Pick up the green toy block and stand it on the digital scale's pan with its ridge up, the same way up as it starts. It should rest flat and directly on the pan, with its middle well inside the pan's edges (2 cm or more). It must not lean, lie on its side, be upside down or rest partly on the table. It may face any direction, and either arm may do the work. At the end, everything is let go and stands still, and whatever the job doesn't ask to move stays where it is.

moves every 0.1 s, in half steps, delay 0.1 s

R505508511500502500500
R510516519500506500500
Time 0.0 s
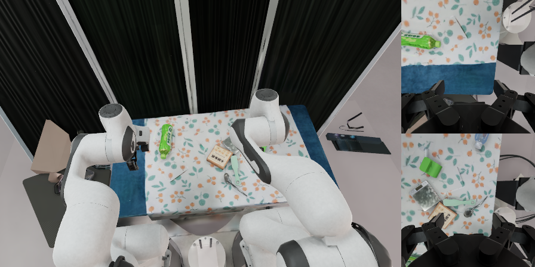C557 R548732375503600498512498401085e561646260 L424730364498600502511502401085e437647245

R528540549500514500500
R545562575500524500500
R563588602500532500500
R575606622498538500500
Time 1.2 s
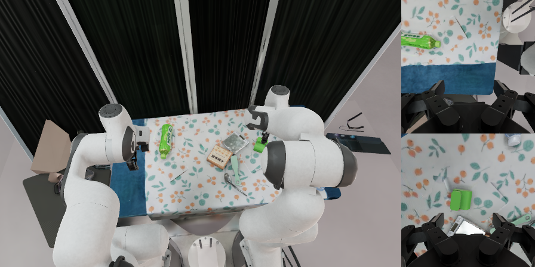C557 R573770417501600500466501406085e560642317 L424730364498600502511502401085e437647245

R514586543498522502500
R507562529500518502500
R502536518500512502500
R501516512502508502500
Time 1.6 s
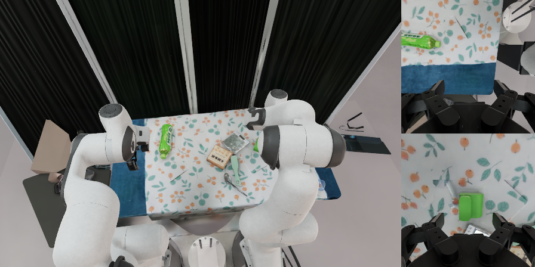C557 R575781421501600499459500409085e561646329 L424730364498600502511502401085e437647245

R501506508502506502500
R501504506
R502506504
R502506502
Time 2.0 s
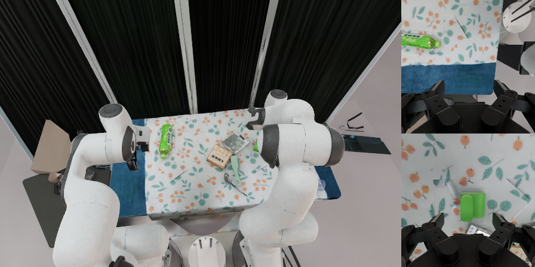C557 R575781422500600500458500409085e561647331 L424730364498600502511502401085e437647245

R502506502
R500506502
R500506502
hold
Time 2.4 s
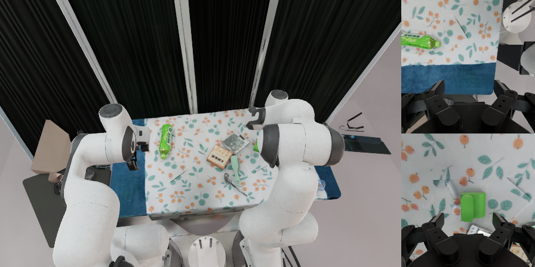C557 R575782422500600500457500410085e561647331 L424730364498600502511502401085e437647245

hold
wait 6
R500522500
R500544504500498500500
R500556504
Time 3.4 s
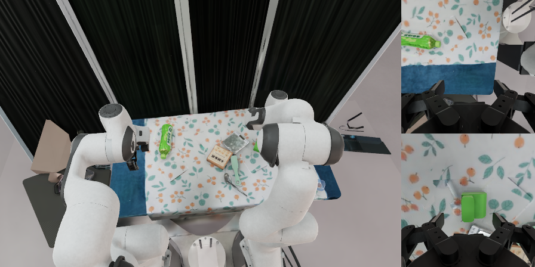C557 R575783422500600500456500410085e561648332 L424730364498600502511502401085e437647245

R500562502
R500550502
R498536504
R497518506500496500460
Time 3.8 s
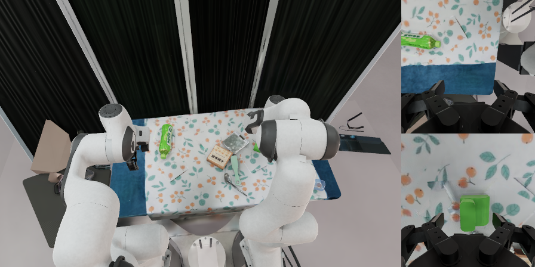C557 R575792422500600500456500410085e561650337 L424730364498600502511502401085e437647245

R495506506500496500460
R495500506500496500460
R496498504502496500460
R496498502500496500460
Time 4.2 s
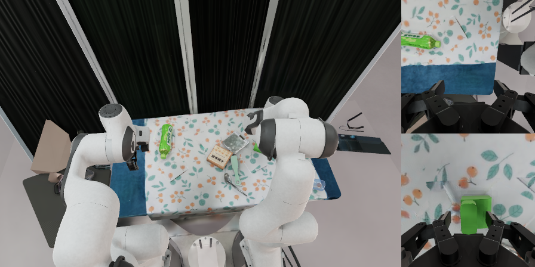C557 R576793423500600500456500410057e561651339 L424730364498600502511502401085e437647245

R496500502500496500460
R496500500500496500460
R498500500500496500468
R500500500500496500476
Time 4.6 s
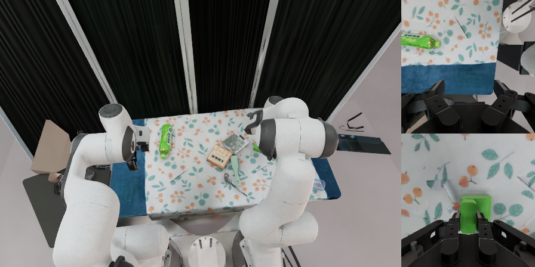C557 R575793423500600500456500410024e561651339 L424730364498600502511502401085e437647245

R500500498500498500477
R500500498500498500477
hold
hold
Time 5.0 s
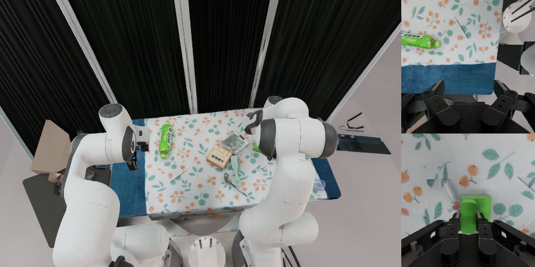C557 R575793423500600500457500409023e561651339 L424730364498600502511502401085e437647245

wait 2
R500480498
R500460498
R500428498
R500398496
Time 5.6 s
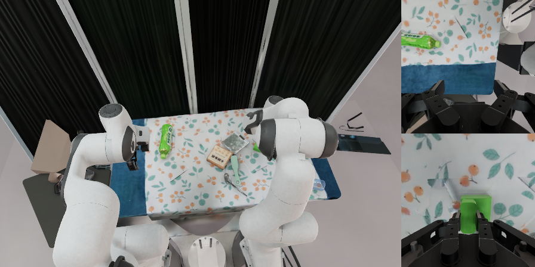C557 R575792423500600500458500409023e561651338 L424730364498600502511502401085e437647245

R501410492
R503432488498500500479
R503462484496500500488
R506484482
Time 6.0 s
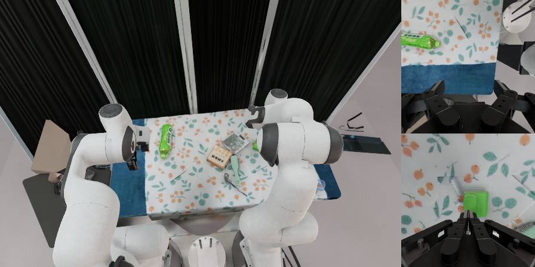C557 R574780425499600502458501409002e561647332 L424730364498600502511502401085e437647245

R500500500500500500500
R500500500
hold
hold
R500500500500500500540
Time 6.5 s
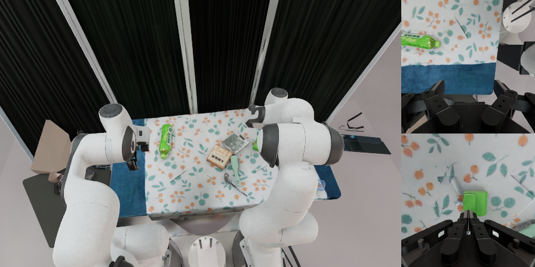C557 R574780425499600502458501409002e561647331 L424730364498600502511502401085e437647245

R500500500500500500540
R500500500500500500540
R500500500500500500540
R500500500500500500540
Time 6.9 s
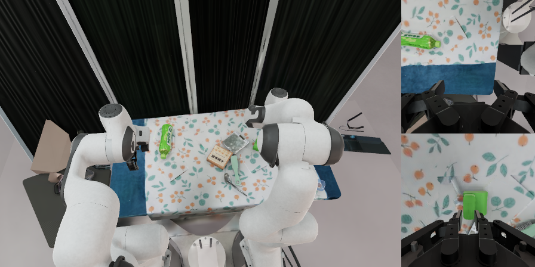C557 R574780425499600502458501409033e561647331 L424730364498600502511502401085e437647245

R500500500500500500535
R500500500500500500526
R500500500500500500517
R500500500500500500507
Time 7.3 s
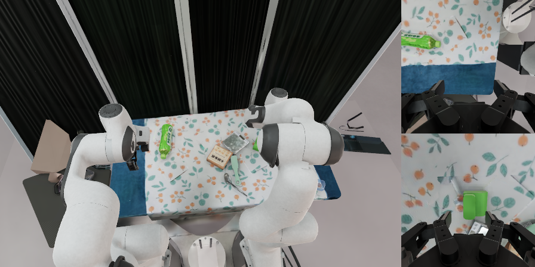C557 R574780425499600502458501409068e561647331 L424730364498600502511502401085e437647245

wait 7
R500518500
R500532498498502498500
R500544496
R502544498
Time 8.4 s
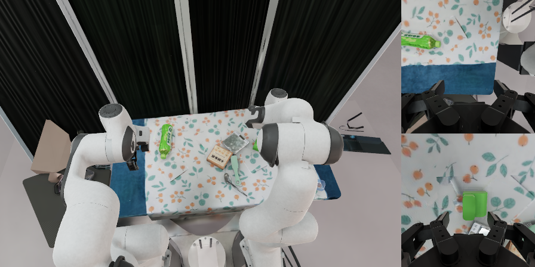C557 R574782424499600501458500409068e561648332 L424730364498600502511502401085e437647245

R502542500
R502534502
R500528504
R500524504
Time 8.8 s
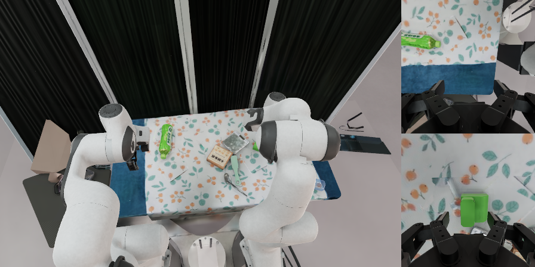C557 R574788424500600500458500409068e561650336 L424730364498600502511502401085e437647245

R500520504
R500520504
R498520504
R498516504500504500460
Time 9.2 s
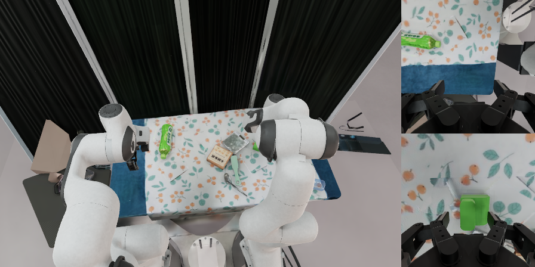C557 R575790424500600500458500409068e561651337 L424730364498600502511502401085e437647245

R498512504500504500460
R497506506500504500460
R497504508502504500460
R497502508502504500460
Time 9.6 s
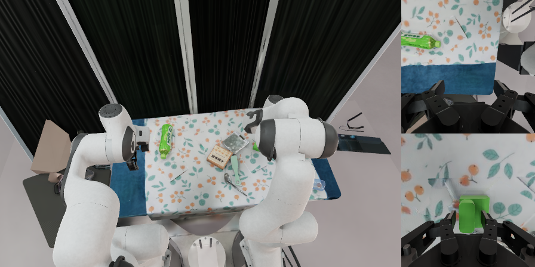C557 R575792423500600500458500409035e561651338 L424730364498600502511502401085e437647245

R497502508502504500465
R497504506500502500475
R498504504500502500477
R498504504500502500477
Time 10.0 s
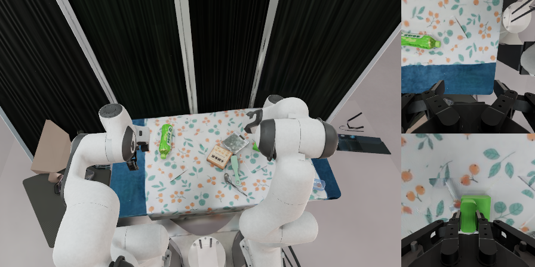C557 R575791424500600500457500410023e561651338 L424730364498600502511502401085e437647245

R498504502500500500477
R498504502
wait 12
R500496500
R500488500
R498466500
R494444499
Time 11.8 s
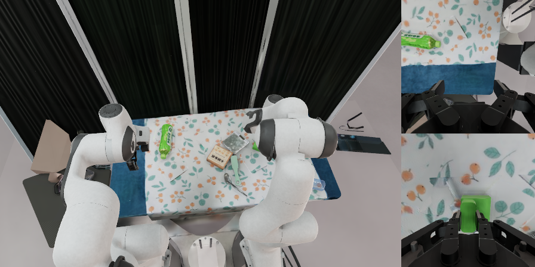C557 R574791425500600500457501410023e560651338 L424730364498600502511502401085e437647245

R472418501
R450394497
R418402496
R396418494
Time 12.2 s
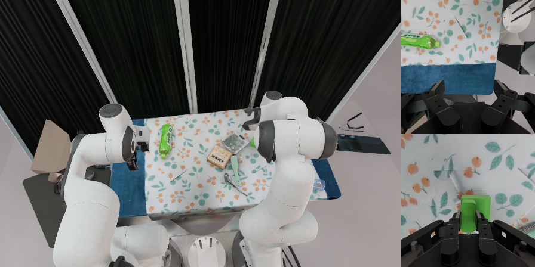C557 R568784428500600502457501410023e558650336 L424730364498600502511502401085e437647245

R386442491
R386462491
R398480493
R410490494
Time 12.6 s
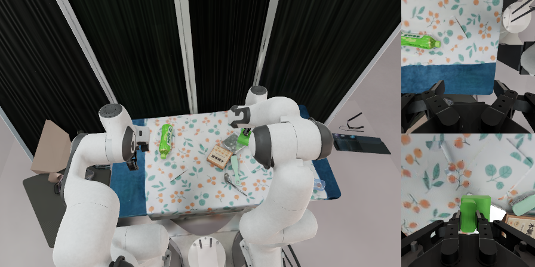C557 R548780429498600502457501410023e554648334 L424730364498600502511502401085e437647245

R440506496
R462520498496502496490
R490520501
R506516503
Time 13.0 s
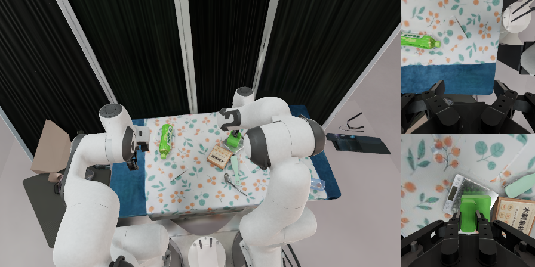C557 R538783428498600500457500410023e551649335 L424730364498600502511502401085e437647245

R512502505
R514490503
R514482503
R514482501
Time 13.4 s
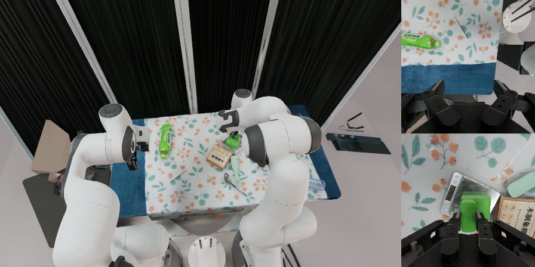C557 R537786429499600500457499410023e551651338 L424730364498600502511502401085e437647245

R514482501
R514482501
R514484499
R512486497
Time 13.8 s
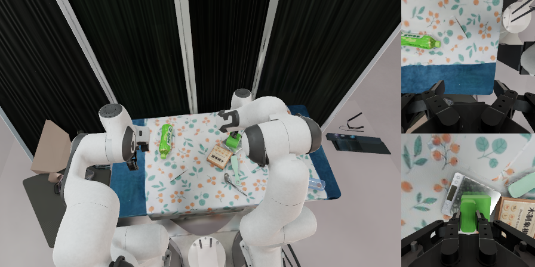C557 R538786429500600500457500410023e551651338 L424730364498600502511502401085e437647245

R509486495
R505488492
R503492492
R501496490
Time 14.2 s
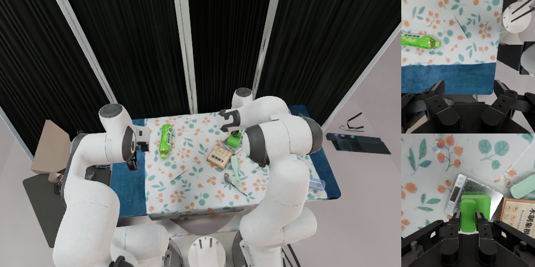C557 R539784430500600501457501410023e551651337 L424730364498600502511502401085e437647245

R501500488
R501502490
R501502492
hold
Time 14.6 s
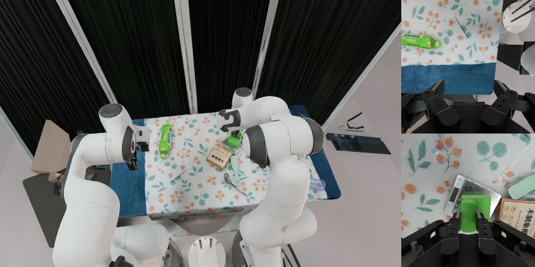C557 R539784429500600500457501410023e551650336 L424730364498600502511502401085e437647245

hold
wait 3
R500508502
R500518502
R500518502500500500540
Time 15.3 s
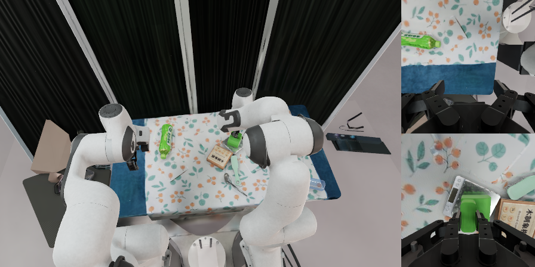C557 R539784428500600500457500410023e551650336 L424730364498600502511502401085e437647245

R500518504500500500540
R497516506500500500540
R497514508500500500540
R497514508500500500540
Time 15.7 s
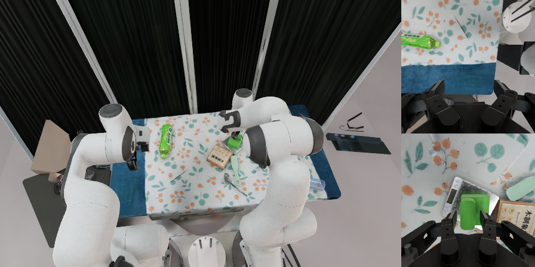C557 R539785428500600500457500410047e551650336 L424730364498600502511502401085e437647245

R497514508500500500534
R497512508500500500524
R497510510502500500515
R497506512502500500505
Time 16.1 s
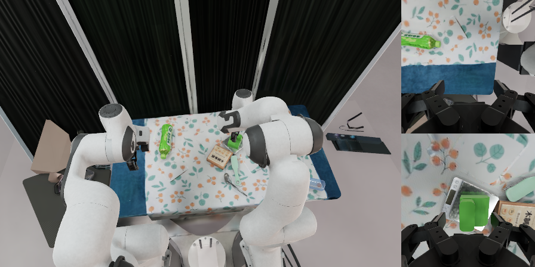C557 R539786427501600499457499410085e551650337 L424730364498600502511502401085e437647245

R497502512
R497500510
R499500508
R500500504
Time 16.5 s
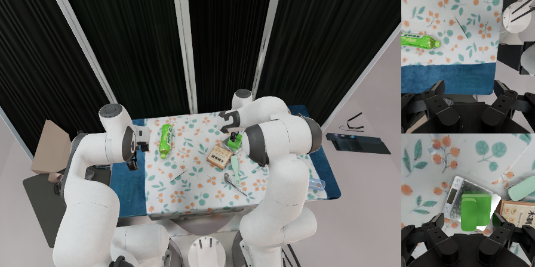C557 R539787429500600500457500410085e551651338 L424730364498600502511502401085e437647245

hold
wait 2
R500472498
R500444498
R500402496
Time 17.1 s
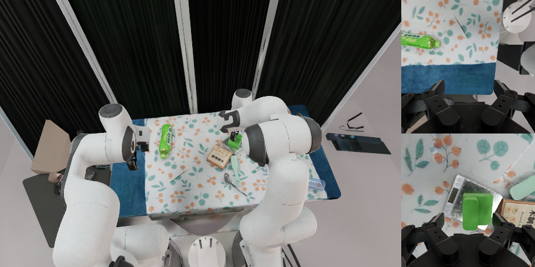C557 R539786430500600501457501410085e551650337 L424730364498600502511502401085e437647245

R501368490
R501386484
R502418480
R504460476
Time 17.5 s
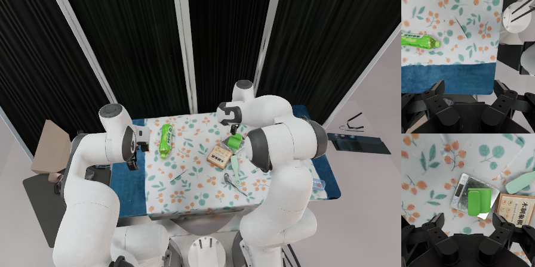C557 R538771432500600502456502410085e552647331 L424730364498600502511502401085e437647245

R504486474
R504498474
R504498476
R502496480
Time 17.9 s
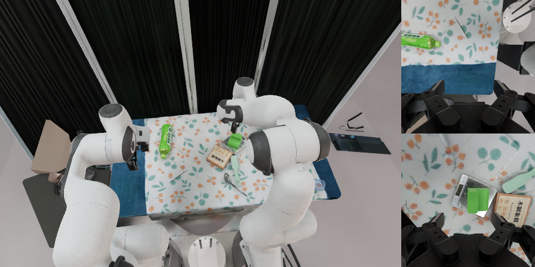C557 R538770430500600501456501410085e552646329 L424730364498600502511502401085e437647245

R501492486
R501492490
R501492494
R500494496
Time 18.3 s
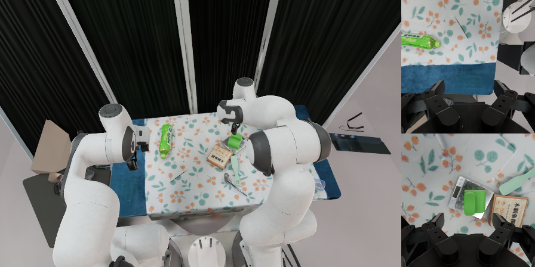C557 R539770429500600500456500410085e552646328 L424730364498600502511502401085e437647245

hold
hold
hold
hold
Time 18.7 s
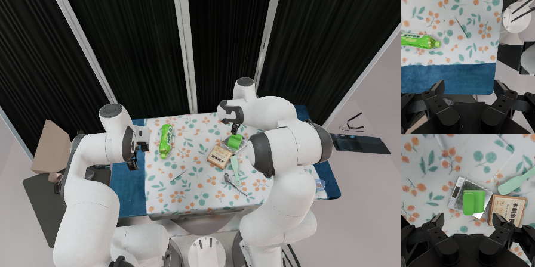C557 R539769428500600500456500410085e552645327 L424730364498600502511502401085e437647245

hold
R500502504
R500502504
R500502504
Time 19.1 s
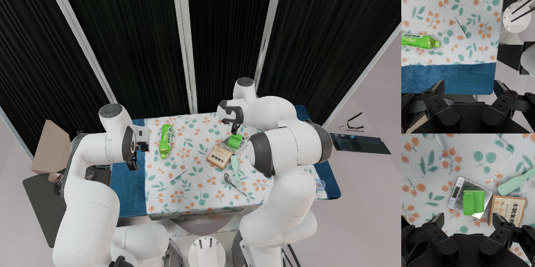C557 R539769428500600500457500410085e552645327 L424730364498600502511502401085e437647245

R500502504
R500502504
R500502504
R500502504
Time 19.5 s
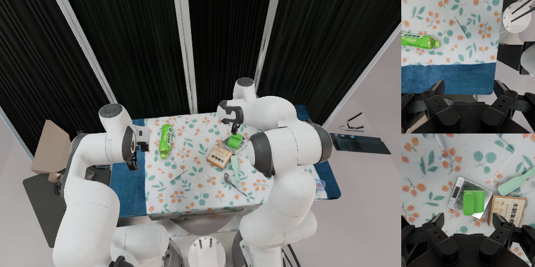C557 R539769428500600500457500410085e552645327 L424730364498600502511502401085e437647245

R500502504
R500502504
R500502504
R500502504
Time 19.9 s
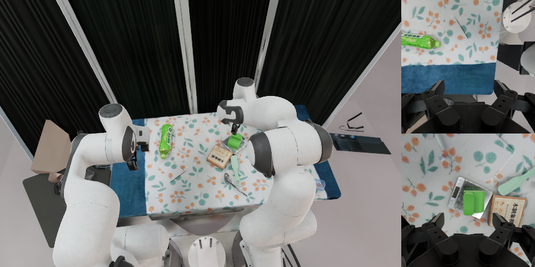C557 R539769428500600500457500410085e552645327 L424730364498600502511502401085e437647245

R500502504
R500502504
R500502504
R500500504
done
